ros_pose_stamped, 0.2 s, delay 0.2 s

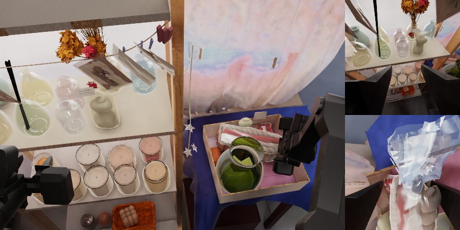R 418 -425 -281, 54 -18 -82, -78 25 -57, 85. L 224 230 149, 85 -14 -51, -16 -99 0, 52. Camera -51 -2 649, 57 -5 -82, -12 -99 -2
right_pose: {position: {x: 0.4181, y: -0.4248, z: -0.2805}, orientation: {x: -0.561, y: 0.772, z: -0.241, w: 0.174}}
right_gripper: {position: 0.0852}
left_pose: {position: {x: 0.2244, y: 0.2303, z: 0.1495}, orientation: {x: 0.866, y: -0.068, z: 0.493, w: 0.040}}
left_gripper: {position: 0.0522}

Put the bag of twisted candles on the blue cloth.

right_pose: {position: {x: 0.4157, y: -0.4248, z: -0.2492}, orientation: {x: -0.561, y: 0.773, z: -0.240, w: 0.173}}
right_gripper: {position: 0.0271}
left_pose: {position: {x: 0.2245, y: 0.2303, z: 0.1496}, orientation: {x: 0.866, y: -0.068, z: 0.494, w: 0.040}}
left_gripper: {position: 0.0521}
